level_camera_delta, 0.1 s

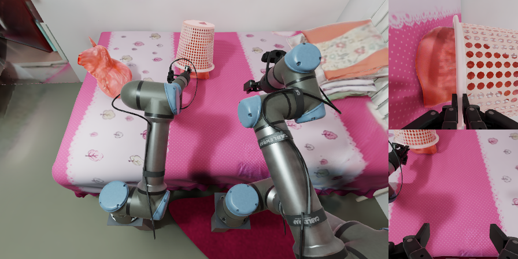R 278 559 560, 0 87 50, 100 2 -4, 88. L -6 842 1025, 26 28 92, 8 -96 27, 9. Camera 1527, 2 83 55, 100 -3 0

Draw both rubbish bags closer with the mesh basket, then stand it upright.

L496493423500501500491
